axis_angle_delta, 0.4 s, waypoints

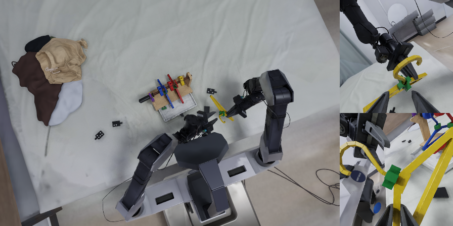R 225 -251 152, -19 81 -55, 81 -19 -55, 9. L 239 -172 201, 20 -90 -39, -86 3 -51, 32. Camera 173 82 1302, 14 -5 -99, -34 -94 0

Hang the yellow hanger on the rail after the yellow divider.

right position: -3.9 0.6 -3.3; rotation: -0.09 -0.29 0.95 32.4; gripper: 0.0
left position: -2.6 4.2 -1.4; rotation: 0.65 -0.59 -0.48 26.9; gripper: 3.2
